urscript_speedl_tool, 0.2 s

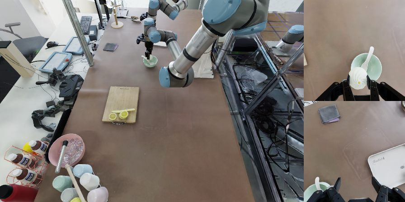R -21 843 1359, -13 99 9, 53 0 85, 88. L -19 886 1107, -1 100 0, 31 0 95, 49. Camera 1012, 0 81 58, 100 -1 0

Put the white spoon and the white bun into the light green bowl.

speedl(in_tool([0.067, 0.127, -0.009, -0.02, -0.32, 0.00]), a=5) # right
rq_move(0) # right
speedl(in_tool([-0.008, 0.035, 0.002, 0.00, 0.00, 0.00]), a=5) # left
rq_move(230) # left
